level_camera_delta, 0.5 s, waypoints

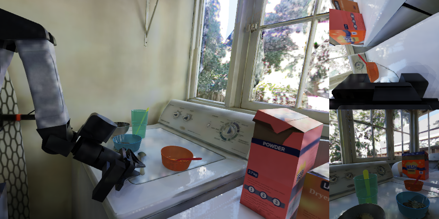R -56 269 515, 81 51 29, -50 86 -11, 26. Camera 293, 1 15 99, 100 -8 0

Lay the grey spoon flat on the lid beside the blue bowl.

R488429483474474485506
